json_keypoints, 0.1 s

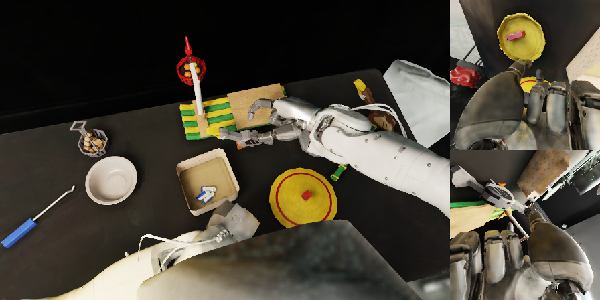R 540 -113 94, 6 75 -66, -100 9 1, 42, tips -58 -64 202, -54 -116 202, -28 -75 100, -8 -78 94, 10 -86 82. L 287 -23 59, -2 0 -100, 89 -46 -2, 19, tips -45 81 194, -44 109 193, -26 77 97, -6 80 93, 13 86 84. Camera 180 34 788, 41 -8 -91, -20 -98 0
{"right": {"points": [532.9, -202.9, 172.7, 570.7, -115.5, 93.4, 508.9, -110.2, 94.0], "thumb": [-58.0, -64.2, 201.7], "index": [-54.2, -115.9, 201.7], "middle": [-28.3, -74.7, 99.6], "ring": [-8.4, -78.0, 93.7], "little": [9.9, -85.9, 81.8]}, "left": {"points": [288.9, -22.8, 179.0, 304.1, -32.2, 58.7, 269.2, -13.9, 59.3], "thumb": [-45.2, 81.0, 193.6], "index": [-43.7, 108.6, 193.3], "middle": [-25.9, 77.2, 97.3], "ring": [-5.6, 79.5, 93.1], "little": [13.2, 86.3, 83.9]}}

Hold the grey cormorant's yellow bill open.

{"right": {"points": [540.7, -173.7, 183.1, 575.0, -91.0, 96.9, 510.7, -86.4, 99.9], "thumb": [-57.9, -64.6, 201.6], "index": [-53.8, -115.0, 201.5], "ring": [-8.4, -78.1, 93.6]}, "left": {"points": [289.0, -22.6, 178.8, 305.6, -32.4, 58.5, 268.3, -13.0, 59.1], "thumb": [-44.8, 81.8, 193.2], "index": [-43.4, 107.7, 192.9], "little": [13.2, 86.3, 83.8]}}
